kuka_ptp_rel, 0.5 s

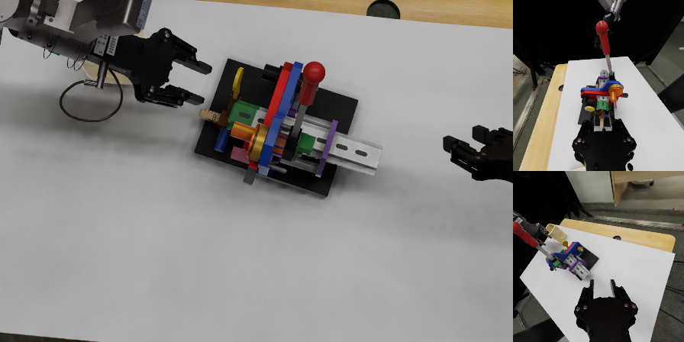R joints 55 82 -89 -110 87 18 7, 401 -232 171, 45 55 -70, 46 -82 -35, 39. L joints -44 37 57 -59 -28 -8 -75, 444 98 156, -12 -86 -50, -99 12 4, 33. Camera 149 -7 1087, 20 2 -98, 10 -99 0

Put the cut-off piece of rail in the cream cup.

R: GRIP(39.2)
L: PTP_REL {A1 -3.56, A2 -2.40, A3 8.13, A4 5.59, A5 -1.31, A6 -6.63, A7 1.12}
L: GRIP(34.4)
